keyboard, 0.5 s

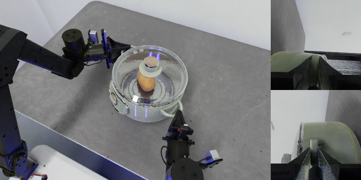R 125 459 196, 16 7 98, 1 100 -7, 12. L -29 453 455, 98 3 22, 3 -100 1, 12. Camera 606, 0 85 52, 100 0 0

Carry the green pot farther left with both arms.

R> a49 r2 w12 x12 L> a50 w11 x12
